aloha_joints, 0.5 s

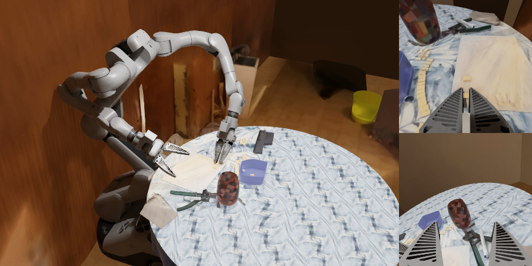R joints -126 17 9 -164 16 -23 12, 335 -264 189, 92 -1 -38, -13 -95 -29, 119. L joints -45 44 137 -95 -55 -6 -33, 428 17 23, -8 -65 -76, -99 13 0, 13. Camera 855 -1468 1255, -28 78 -56, 94 34 0
[-0.779, 0.776, 2.400, -1.650, -0.965, -0.099, -0.570, 0.11, -2.205, 0.292, 0.149, -2.869, 0.287, -0.409, 0.210, 0.99]

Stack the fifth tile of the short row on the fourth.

[-0.779, 0.772, 2.398, -1.652, -0.971, -0.089, -0.564, 0.19, -2.205, 0.292, 0.149, -2.869, 0.287, -0.409, 0.210, 0.99]
